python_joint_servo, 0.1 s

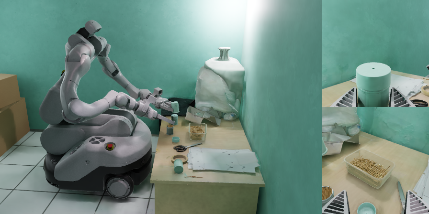R joints -51 -57 -41 -143 51 -35 -35, 460 -15 156, 75 42 -51, 54 -83 10, 86. L joints 68 56 23 -86 -47 -38 -29, 486 182 163, 71 -70 -4, -70 -71 -3, 48. Camera 584 -1770 887, -9 93 -34, 100 10 0
right.servo_j([-0.890, -0.986, -0.714, -2.492, 0.885, -0.615, -0.614])
right.gripper.move(0.086)
left.servo_j([1.192, 0.972, 0.402, -1.506, -0.818, -0.664, -0.514])
left.gripper.move(0.048)

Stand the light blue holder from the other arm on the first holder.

right.servo_j([-0.851, -0.963, -0.666, -2.432, 1.012, -0.691, -0.628])
right.gripper.move(0.087)
left.servo_j([1.300, 1.024, 0.358, -1.567, -0.829, -0.645, -0.401])
left.gripper.move(0.033)
